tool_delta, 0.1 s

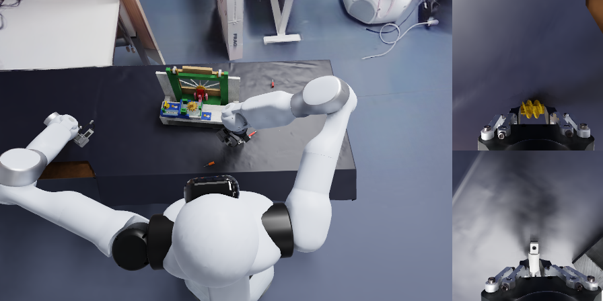R 65 1152 466, 14 98 11, -62 0 79, 16. L -730 1148 504, -40 86 31, -61 -1 -79, 36. Camera 1167, -1 94 34, 100 1 0

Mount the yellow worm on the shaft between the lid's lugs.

R497500484500500500484 L492500486500500500464
